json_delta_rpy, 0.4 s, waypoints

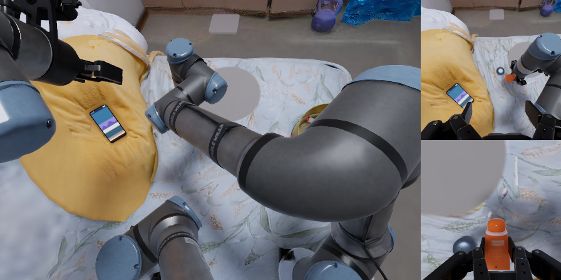R 526 173 103, 2 5 -100, -97 -25 -3, 40. L 377 304 454, 48 -2 -88, -2 -100 1, 88. Camera 86 5 809, 41 10 -91, 11 -99 -6

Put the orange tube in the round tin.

{"right": {"position": {"x": -13.8, "y": -119.6, "z": 61.1}, "rotation": {"roll": -1.0, "pitch": -0.3, "yaw": 12.9}, "grip": 0.01}, "left": {"position": {"x": 70.4, "y": -20.4, "z": -96.2}, "rotation": {"roll": 0.7, "pitch": 8.7, "yaw": -3.5}}}
